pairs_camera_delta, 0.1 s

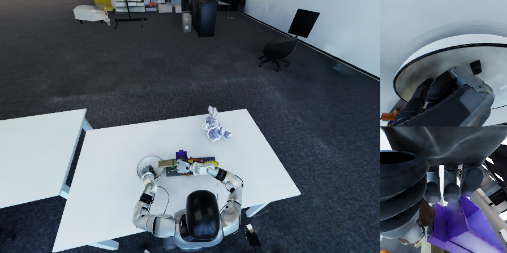R -46 243 968, -7 15 99, 100 -4 8, 23, tips 6 -79 134, 6 -114 133, 13 -77 86, 27 -80 86, 39 -82 70. L -242 301 1055, 39 34 86, -61 -60 52, 30, tips 7 71 135, 4 114 133, 10 78 86, 25 81 82, 38 84 71. Camera 1011, 2 -66 -75

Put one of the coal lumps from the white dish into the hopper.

R: position x=+0 y=+0 z=+0 grip=+4 thumb thumb_x=+0 thumb_y=-1 thumb_z=+0 index index_x=+0 index_y=+1 index_z=+0 middle middle_x=+0 middle_y=+0 middle_z=+0 ring ring_x=+0 ring_y=+0 ring_z=+0 | L: position x=+0 y=+1 z=+3 rotation rx=+0.0 ry=-0.4 rz=+0.7 grip=-3 thumb thumb_x=+0 thumb_y=+0 thumb_z=+0 index index_x=+0 index_y=+0 index_z=+0 middle middle_x=+0 middle_y=+0 middle_z=+0 little little_x=+0 little_y=+0 little_z=+0
